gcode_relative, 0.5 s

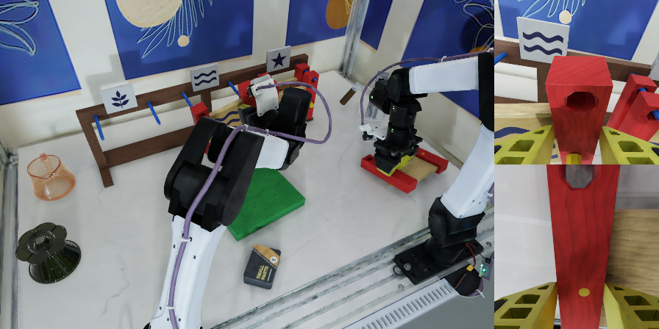R 220 -349 50, -19 -3 -98, 16 -99 0, 33. L 447 -47 192, 99 5 -14, 7 -99 14, 33. Camera -200 257 693, 65 -29 -70, -41 -91 0

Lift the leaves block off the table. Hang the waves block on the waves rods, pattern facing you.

T1 G91 G1 X0.0 Y0.0 Z0.0 A0.0 B0.0 C0.0 S0.0
T2 G91 G1 X-2.3 Y0.7 Z-7.8 A5.0 B4.6 C-0.9 S0.0
